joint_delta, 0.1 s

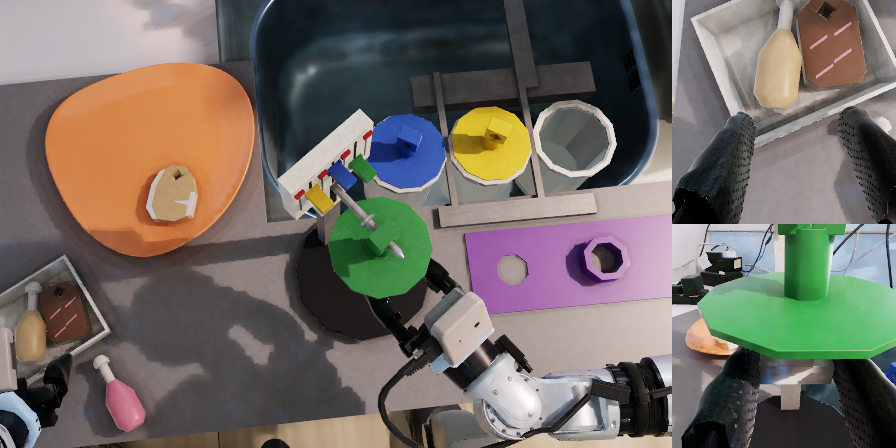R joints -33 -58 66 -41 46 -7 -51, 282 -35 148, 90 44 0, 44 -90 0, 38. L joints -14 80 -1 4 -70 60 -10, 291 327 59, 55 -5 -83, -11 -99 -1, 49. Camera 163 45 803, 25 -7 -97, -28 -96 0

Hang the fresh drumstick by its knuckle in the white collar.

R500500500500500500500482 L696417711316377444740501
